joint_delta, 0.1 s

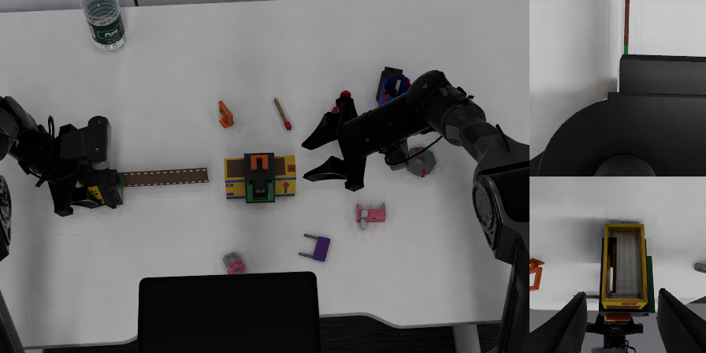R joints 11 116 -71 56 59 64, 358 -84 87, 1 70 -71, -100 -1 -2, 47. L joints 7 118 -70 -29 53 114, 362 259 19, 0 -39 -92, -100 -1 0, 49. Camera -193 17 1144, 45 -2 -89, -5 -100 0

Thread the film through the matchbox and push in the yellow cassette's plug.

R502506503503498504501 L500500500500500500488
